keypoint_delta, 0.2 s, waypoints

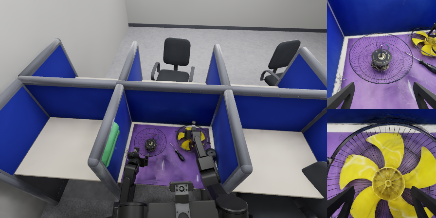R 226 1211 751, -2 86 51, 100 5 -3, 83. L -150 1075 520, 25 48 84, 97 -6 -25, 86. Camera 1304, 0 76 65, 100 0 0

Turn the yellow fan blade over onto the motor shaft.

R504515500499504496508501496 L500503499501497502501497501
